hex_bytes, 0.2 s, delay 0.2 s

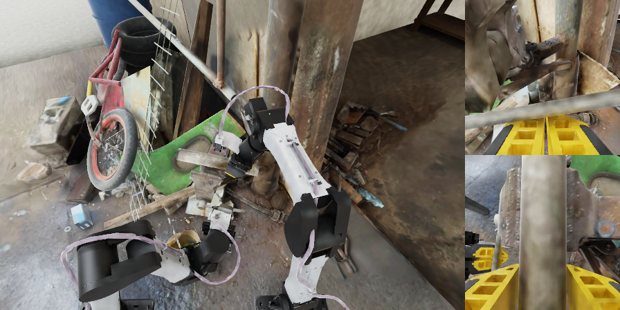R 3 578 433, -51 85 10, 22 2 98, 39. L -13 716 342, 25 21 95, 96 3 -26, 0. Camera 1204, 1 77 63, 100 -1 0

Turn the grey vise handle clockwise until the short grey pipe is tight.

8028007FD800800800FFF7F98037FD800800800FFF
